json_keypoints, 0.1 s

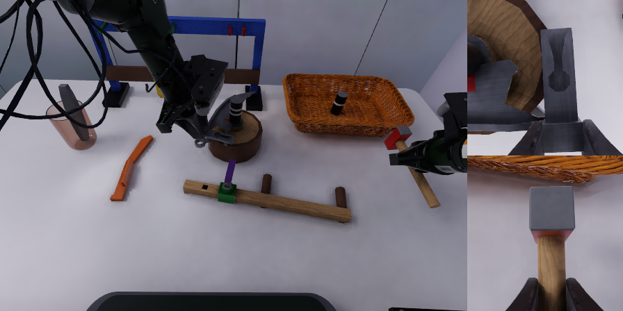R 303 -374 75, 61 2 -79, 9 -99 5, 16. L 350 38 95, -8 -33 -94, -96 28 -2, 24. Camera -19 -18 439, 65 -3 -76, 0 -100 3
{"right": {"points": [229.5, -375.8, 169.4, 301.4, -356.0, 73.7, 304.6, -391.6, 75.5]}, "left": {"points": [358.7, 77.6, 207.9, 328.6, 44.0, 94.5, 370.6, 32.0, 95.3]}}

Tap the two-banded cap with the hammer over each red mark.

{"right": {"points": [234.9, -344.3, 187.7, 307.7, -334.2, 92.4, 311.2, -353.7, 95.1]}, "left": {"points": [358.6, 77.5, 207.9, 339.8, 40.7, 94.8, 359.0, 35.2, 95.2]}}
